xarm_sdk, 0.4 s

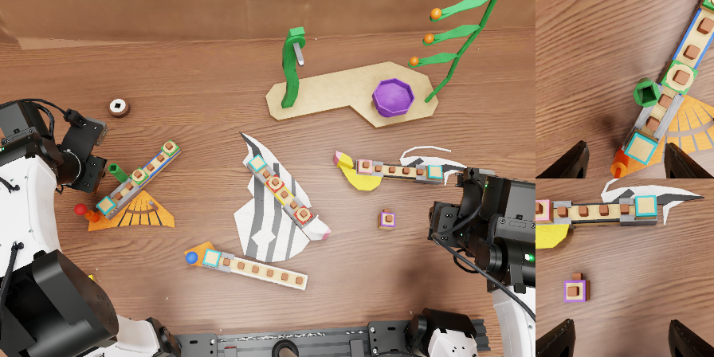R 212 -295 176, 48 -9 -87, -19 -98 0, 57. L 355 385 143, 33 -1 -94, -34 -93 -11, 47. Camera 44 46 888, 34 -2 -94, -6 -100 0
right.set_servo_cartesian([211.7, -295.0, 176.0, -180.0, -29.4, -10.7])
right.set_gripper_position(520)
left.set_servo_cartesian([354.9, 385.2, 143.2, -173.3, -17.9, -22.1])
left.set_gripper_position(428)

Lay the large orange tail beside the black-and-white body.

right.set_servo_cartesian([211.6, -295.0, 175.9, -179.9, -29.2, -10.7])
right.set_gripper_position(516)
left.set_servo_cartesian([381.0, 364.8, 126.0, -179.3, -29.1, -3.1])
left.set_gripper_position(419)
